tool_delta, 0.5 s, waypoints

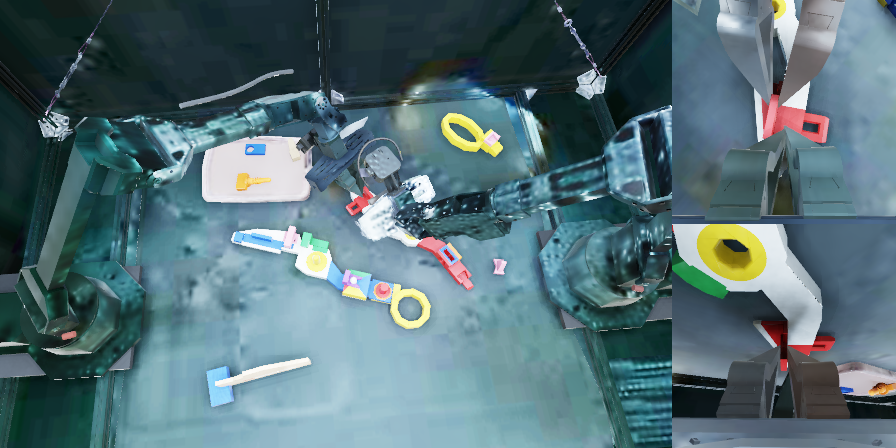R 72 765 355, -37 76 54, -82 1 -57, 6. L 40 770 376, 39 84 -38, -70 0 -71, 0. Camera 795, -1 93 37, 100 1 0

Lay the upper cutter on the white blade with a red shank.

R501502499500500500512 L501505443503483508540
